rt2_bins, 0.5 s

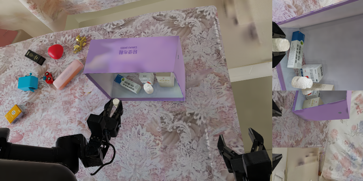R 252 -270 170, 85 23 -47, 26 -96 0, 69. L 365 135 56, 92 -11 -38, -17 -98 -12, 25. Camera 155 -198 890, 29 28 -91, 8 -96 -27

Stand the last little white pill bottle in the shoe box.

0 128 128 128 128 128 128 89 134 127 128 114 122 142 255
